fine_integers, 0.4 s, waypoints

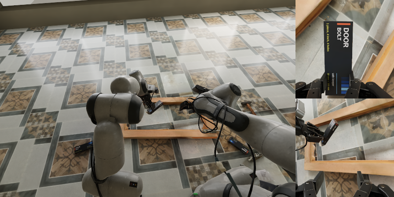R 425 -122 299, 27 44 -86, -1 -89 -46, 68. L 567 90 110, -17 -33 -93, -73 -59 35, 44. Camera -127 70 1091, 63 4 -77, 4 -100 -2
42545,-12209,29871,-26464,1050,-3546,6788,56716,8958,10965,25062,-11494,-276,4387

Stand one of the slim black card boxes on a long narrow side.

50283,-1224,22562,-23903,1552,-987,6823,48589,8217,14420,24056,-3698,-642,3363
